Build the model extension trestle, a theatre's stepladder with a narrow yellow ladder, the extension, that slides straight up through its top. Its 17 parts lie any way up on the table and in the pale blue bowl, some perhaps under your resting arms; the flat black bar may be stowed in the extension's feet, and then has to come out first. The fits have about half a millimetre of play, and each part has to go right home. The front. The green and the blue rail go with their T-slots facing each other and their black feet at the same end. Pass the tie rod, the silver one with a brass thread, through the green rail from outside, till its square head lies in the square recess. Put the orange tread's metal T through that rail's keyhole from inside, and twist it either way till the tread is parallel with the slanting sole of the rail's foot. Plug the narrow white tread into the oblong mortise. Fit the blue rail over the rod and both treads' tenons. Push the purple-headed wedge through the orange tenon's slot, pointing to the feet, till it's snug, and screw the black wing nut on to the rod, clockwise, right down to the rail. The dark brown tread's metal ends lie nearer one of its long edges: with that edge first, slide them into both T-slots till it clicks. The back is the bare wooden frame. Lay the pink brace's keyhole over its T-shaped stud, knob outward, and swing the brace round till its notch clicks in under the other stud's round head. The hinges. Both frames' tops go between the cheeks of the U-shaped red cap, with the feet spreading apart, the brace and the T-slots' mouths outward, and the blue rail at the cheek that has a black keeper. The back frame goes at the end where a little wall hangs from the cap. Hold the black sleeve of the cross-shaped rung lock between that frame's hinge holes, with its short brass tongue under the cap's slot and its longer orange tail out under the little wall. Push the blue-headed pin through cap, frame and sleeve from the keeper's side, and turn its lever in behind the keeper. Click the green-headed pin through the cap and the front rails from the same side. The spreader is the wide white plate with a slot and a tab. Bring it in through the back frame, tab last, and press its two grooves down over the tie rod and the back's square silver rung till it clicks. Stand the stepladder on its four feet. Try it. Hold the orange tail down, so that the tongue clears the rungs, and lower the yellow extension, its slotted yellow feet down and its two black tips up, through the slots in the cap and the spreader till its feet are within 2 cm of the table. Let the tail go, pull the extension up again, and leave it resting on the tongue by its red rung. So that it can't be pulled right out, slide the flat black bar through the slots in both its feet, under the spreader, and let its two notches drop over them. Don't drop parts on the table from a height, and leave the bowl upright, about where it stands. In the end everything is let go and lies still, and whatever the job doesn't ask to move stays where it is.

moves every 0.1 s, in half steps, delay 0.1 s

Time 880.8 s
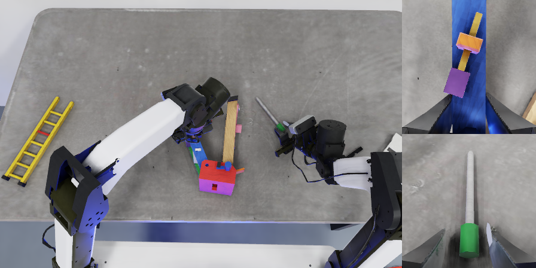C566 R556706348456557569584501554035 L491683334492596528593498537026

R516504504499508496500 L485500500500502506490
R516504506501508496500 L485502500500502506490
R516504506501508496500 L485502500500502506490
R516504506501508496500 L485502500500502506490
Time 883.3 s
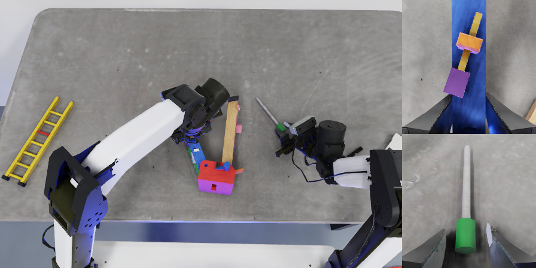C566 R557708348457558569585501553018 L490683334490596528593499536026

R514502504501506498480 L494500502
R514504504501506496486 L494500502
R512502505501506496486 L494502502
R511502503501506496486 L494502502
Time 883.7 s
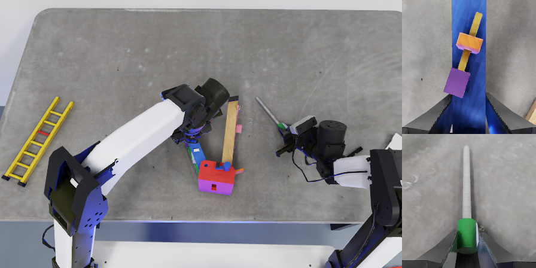C566 R558708348457558569585501553015 L490683334490596528593499536026

R511502503501506496490 L494500502
R511502503501506496490 L494500502
R511502503501506496490 L494500502
R511502503501506496490 L494500502
R509502504 L494502502
R507502502 L494502502
R504502501 L494502502
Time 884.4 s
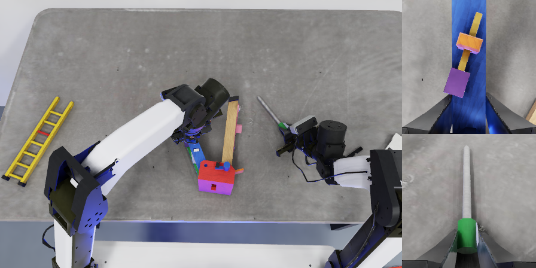C566 R558707348459558570586499551015 L490683334490595528593499536026

R504502501 L494502502
R504502501 L494502502
R504502499 L494500502
R502502499 L494500502
L496502501
hold
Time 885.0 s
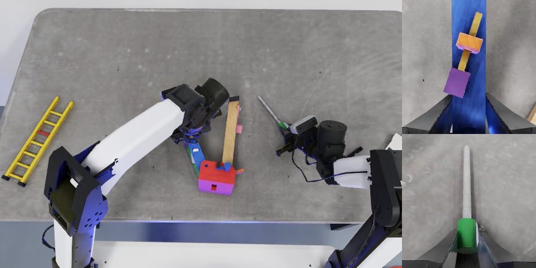C566 R559707349459558571586499551015 L489683334490595528593500536026

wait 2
R502480499
R502456499
R502422499503494495490
R504402501505490488490
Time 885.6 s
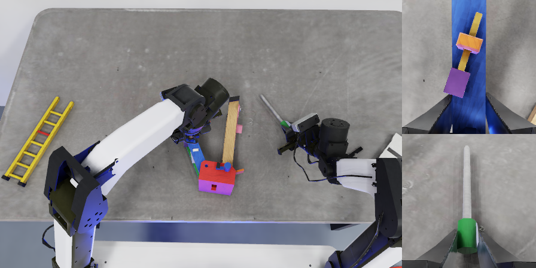C566 R560697349461558571586496551015 L489683334489595528593500536026

R507390494510480476490
R507390488511472466490
R505396480512466459490
R501404475512464455490
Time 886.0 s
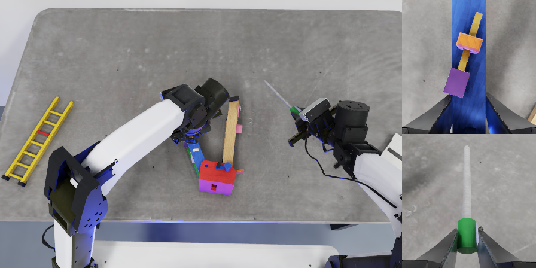C566 R561678348462559571576476560015 L489683334489595528593500536026

R497416468512462455490
R495422466512460455490
R488428466512460455490
R486432464512458455490
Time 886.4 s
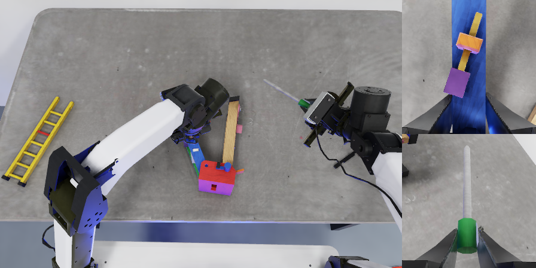C566 R562662343464564568550452572015 L489683334489595528593500536026

R483438461513458457490
R483442461511458458490
R479446460511456458490
R479450460511456458490
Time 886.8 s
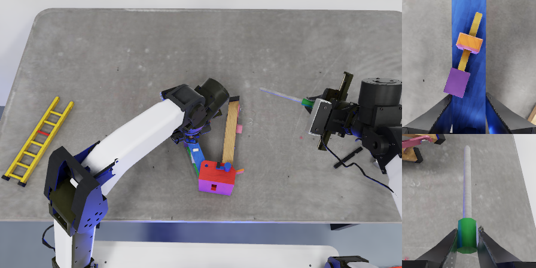C566 R559649336466569564510435575015 L489683334489595528593500536026

R474454459510454460490
R475456461510454462490
R473460462510454462490
R471464462510454462490
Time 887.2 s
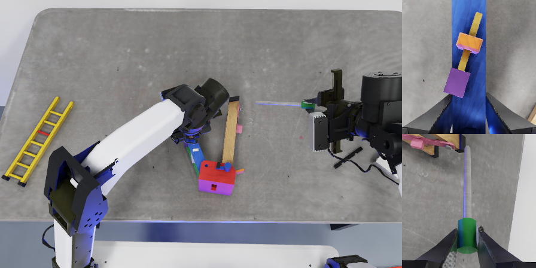C566 R555641330467573560473432568015 L489683334489595528593500536026

R469468465510452462490
R468472467508452462490
R466476468509452464490
R464476468509452464490
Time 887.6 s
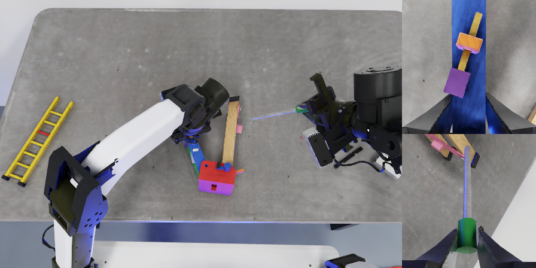C566 R550636326468577556443438553015 L489683334489595528593500536026

R461480471509452464490
R460482474509452464490
R456488475509452466490
R452488476509450466490
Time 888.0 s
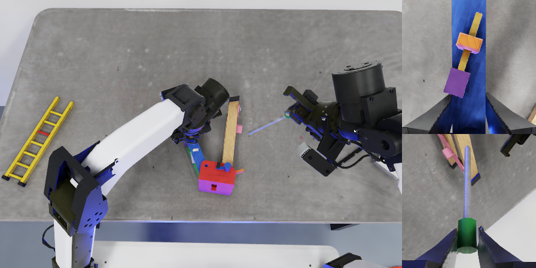C566 R540632321470581551415453524016 L489683334489595528593500536026

R446492478509450466490
R442494479509452466490
R433500477512452468490
R427502477512452468490
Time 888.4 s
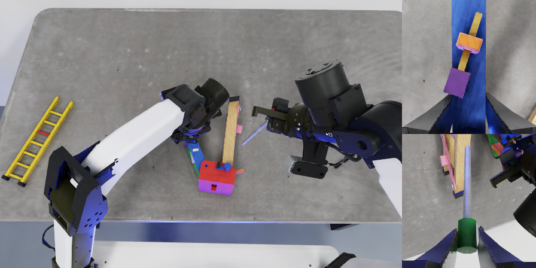C566 R530632319473583548405470497016 L489683334489595528593500536026

R414506476514452469490
R405510472514452469490
R404518469515456473490
R408522467514462477490
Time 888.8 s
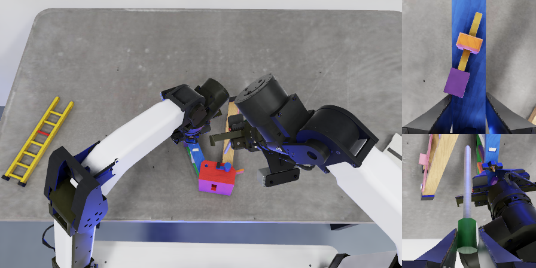C566 R509635313475584548407493463016 L489683334489595528593500536026

R431522476511474487490
R450522483509484493490
R477522492503492497490
R491526496
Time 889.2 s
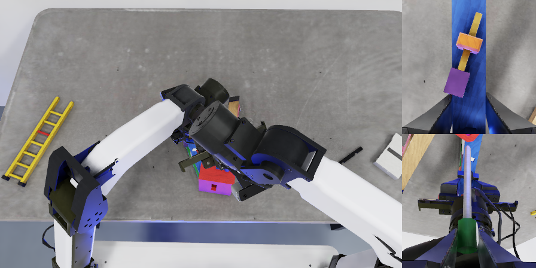C566 R501640310474583549411500454016 L489683335489595528593500536026

R498528499
R498526499
R498514501
hold
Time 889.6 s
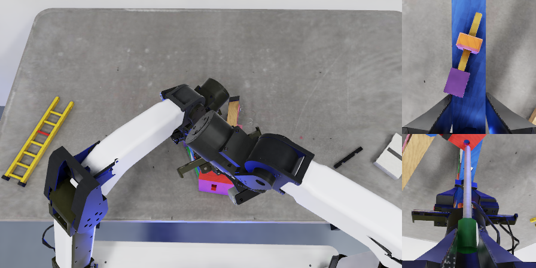C566 R501644310475583549411500454016 L489683335489595529593500536026

hold
hold
hold
hold
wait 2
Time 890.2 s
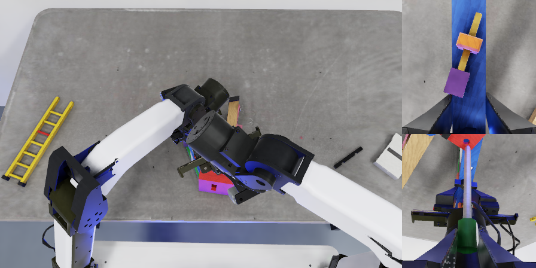C566 R501644310474583549411499454016 L489683335489595529593500536026

hold
hold
R502504499 L502498499
R504506499502500501490
R504510501
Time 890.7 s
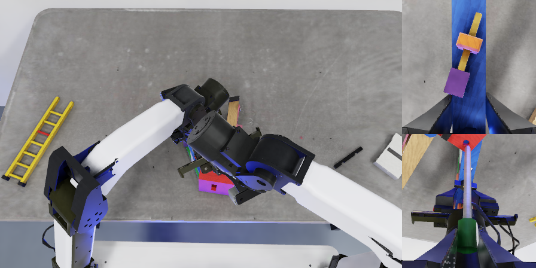C566 R501645310474583549411499454016 L489683335489595529593500536026

R502508501
R501506502
hold
hold
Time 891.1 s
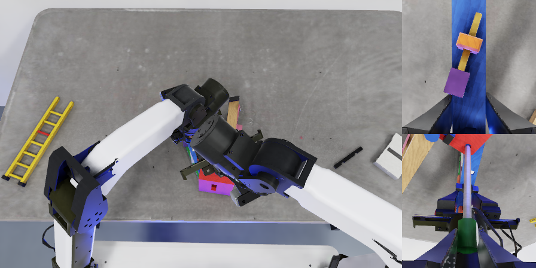C566 R502646310473583549411499453016 L489683334488595528593501536026

hold
R499502502 L504500499
R501504502 L504500499
R500506500 L504500499
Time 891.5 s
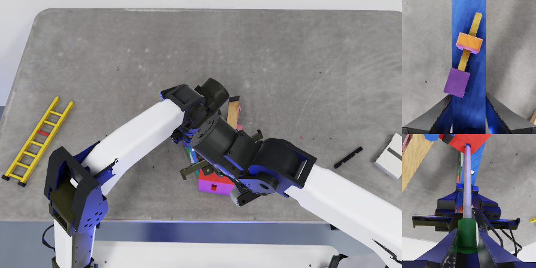C566 R502646310473583549411499454016 L489683334488595528593501536026

R500506500 L504500499
R498506501
R498506501
hold
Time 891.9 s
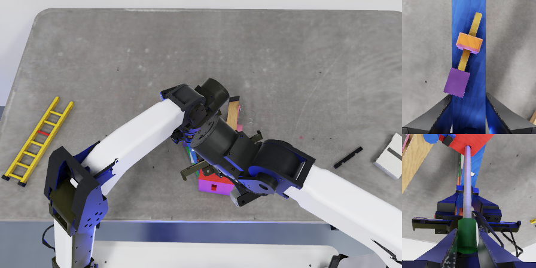C566 R502647310473583549411499454016 L489683335488595529593501536026

hold
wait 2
R500502500
R500504500
L504500501
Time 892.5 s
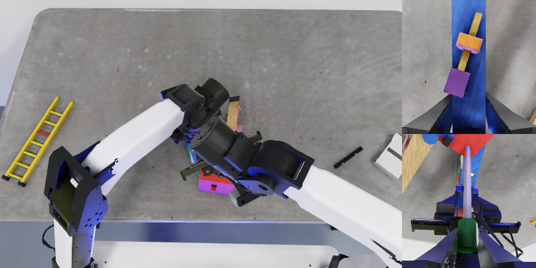C566 R502648310473583549411499454016 L489683335489595529593500536026

L506500500499504498490
L508500500500506500490
L509500502499508502490
L509500502499508502490
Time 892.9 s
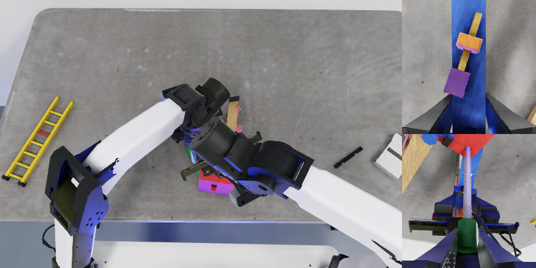C566 R502648310473583549411499454016 L490683335490595529594500534026

L508500500499508504490
L506500500499506502490
L506500500500508500490
L504500499499508498490
